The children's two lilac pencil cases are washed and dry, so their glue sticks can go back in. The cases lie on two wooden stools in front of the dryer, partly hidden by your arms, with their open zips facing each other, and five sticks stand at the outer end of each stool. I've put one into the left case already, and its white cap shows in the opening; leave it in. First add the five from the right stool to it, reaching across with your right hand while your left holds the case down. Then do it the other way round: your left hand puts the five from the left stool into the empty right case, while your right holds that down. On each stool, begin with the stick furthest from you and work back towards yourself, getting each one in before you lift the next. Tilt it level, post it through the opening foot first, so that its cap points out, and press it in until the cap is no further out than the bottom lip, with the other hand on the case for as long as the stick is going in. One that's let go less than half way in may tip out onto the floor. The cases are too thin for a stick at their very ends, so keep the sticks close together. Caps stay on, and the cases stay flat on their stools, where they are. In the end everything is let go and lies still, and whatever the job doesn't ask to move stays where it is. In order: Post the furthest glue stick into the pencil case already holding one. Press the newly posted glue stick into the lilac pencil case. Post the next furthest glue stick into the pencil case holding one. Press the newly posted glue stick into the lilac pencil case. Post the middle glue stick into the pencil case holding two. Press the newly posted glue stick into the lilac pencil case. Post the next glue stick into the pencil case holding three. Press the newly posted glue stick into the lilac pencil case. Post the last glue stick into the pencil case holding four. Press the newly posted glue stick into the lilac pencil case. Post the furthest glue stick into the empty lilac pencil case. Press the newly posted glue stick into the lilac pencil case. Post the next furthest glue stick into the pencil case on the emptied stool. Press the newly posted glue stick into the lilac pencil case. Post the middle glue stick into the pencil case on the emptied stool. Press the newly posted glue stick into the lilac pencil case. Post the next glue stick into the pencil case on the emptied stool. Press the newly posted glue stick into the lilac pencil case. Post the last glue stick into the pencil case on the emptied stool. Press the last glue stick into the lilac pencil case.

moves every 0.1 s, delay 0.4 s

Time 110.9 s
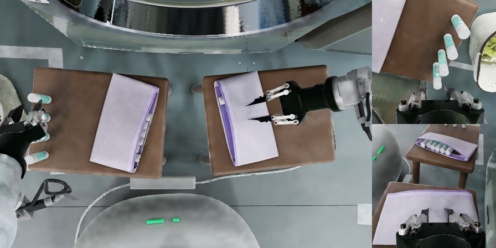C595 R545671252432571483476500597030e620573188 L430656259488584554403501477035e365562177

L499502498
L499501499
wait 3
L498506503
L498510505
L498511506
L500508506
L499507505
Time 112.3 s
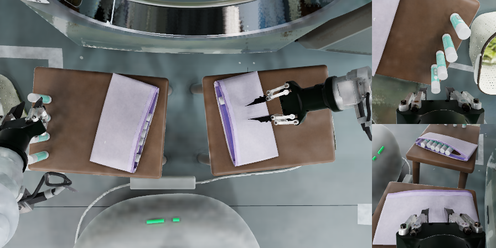C595 R545671252432571483476500597030e620573188 L428660260488584553403501477035e366563178

L501503502
L502500502
L502500501
hold
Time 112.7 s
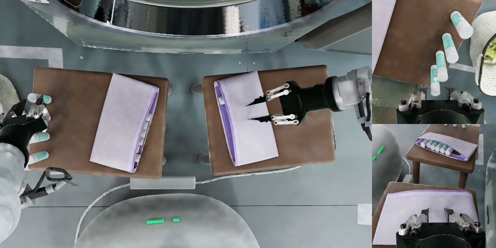C595 R545671252432571483476500597030e620573188 L428663262488584553403501477035e366563179

hold
hold
hold
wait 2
L500500500500500500465
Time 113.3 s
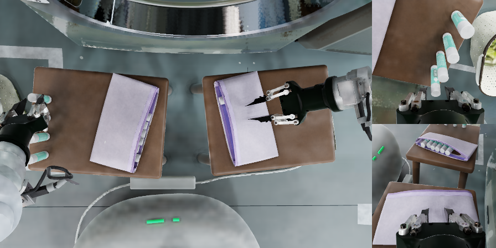C595 R545671252432571483476500597030e620573188 L428664262488584553403501477035e366564179

L500500500500500500465
L500500500500500500476
L500500500500500500483
L500500500500500500483
L500500500500500500483
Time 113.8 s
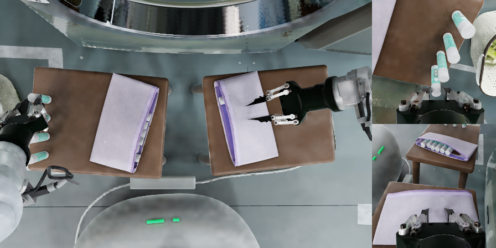C595 R545671252432571483476500597030e620573188 L428664262488584553403501477024e366564179

L504484499497497496490
L507469498495493492490
L513463501495490489490
L518469499493490488490
L522476497493490487490
L525479497493489487490
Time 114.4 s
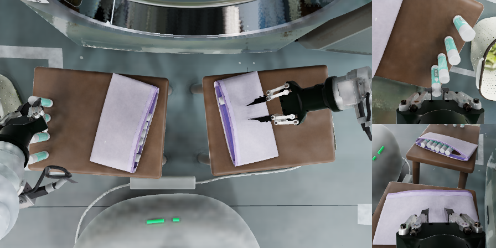C595 R545671252432571483476500597030e620573188 L429661261490586549404504473018e366563179

L527486495492489487490
L529488496493489487490
L529494495493489488490
L530497493492489488490
